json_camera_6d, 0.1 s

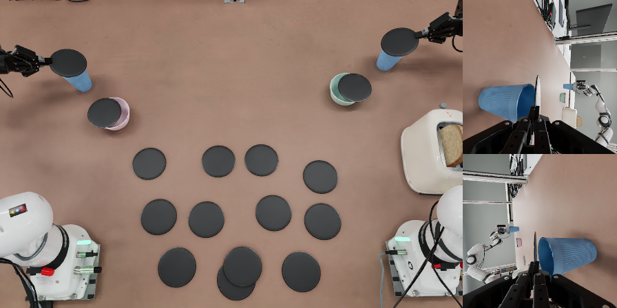R 622 -394 1087, -92 16 35, 38 33 86, 4. L -598 -302 1070, 90 -12 41, 33 -41 -85, 4. Camera 1032, -2 -36 -93
{"right": {"position": [0.622, -0.394, 1.087], "rotation": [-0.027, -0.930, 0.368, 0.383, 0.330, 0.863], "gripper": 0.004}, "left": {"position": [-0.598, -0.302, 1.070], "rotation": [-0.272, -0.906, 0.325, 0.332, -0.405, -0.852], "gripper": 0.004}}

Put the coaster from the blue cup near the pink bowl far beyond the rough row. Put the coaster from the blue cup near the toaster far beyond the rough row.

{"right": {"position": [0.621, -0.395, 1.062], "rotation": [-0.026, -0.930, 0.366, 0.390, 0.328, 0.861], "gripper": 0.000}, "left": {"position": [-0.596, -0.304, 1.046], "rotation": [-0.282, -0.891, 0.355, 0.343, -0.439, -0.831], "gripper": 0.000}}
